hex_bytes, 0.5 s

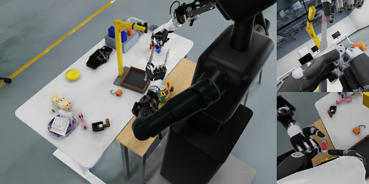R 93 797 931, -44 65 -62, -53 38 76, 20, tips -15 123 191, -16 171 200, -26 128 150, -48 134 143, -69 139 137. L 60 862 884, -57 -26 78, 59 54 60, 14, tips 57 138 190, 60 175 200, 60 135 146, 80 139 136, 101 145 128. Camera 1143, 0 78 62, 100 0 0

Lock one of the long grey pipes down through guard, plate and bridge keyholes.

8097F683C7CA7F888EBBC8008008008008008008008008008008008008008008008068027FE800800800FFF800800800800800800800800800800800800800800800
